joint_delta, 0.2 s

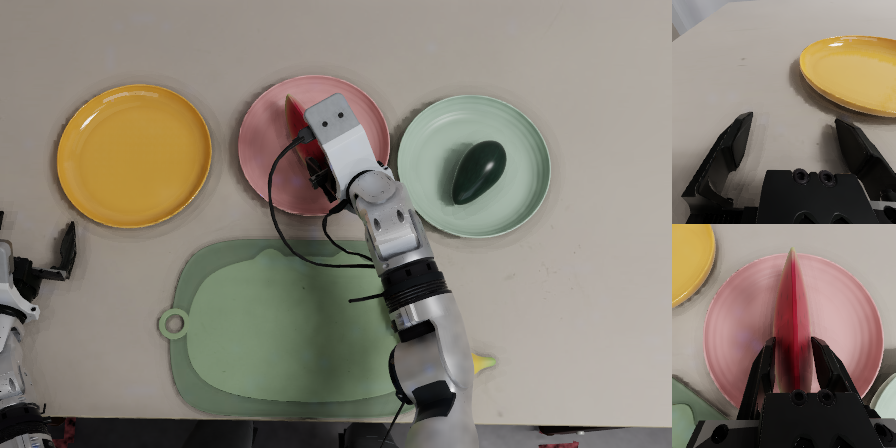R joints -59 -11 25 46 25 42 17, 444 -18 41, 61 45 -65, 58 -81 -1, 34. L joints -2 33 22 30 -16 -6 -31, 335 337 16, 97 -2 -25, -5 -99 -12, 82. Camera 81 -59 932, 29 2 -96, 7 -100 0

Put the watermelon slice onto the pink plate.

R499511505545491463512466
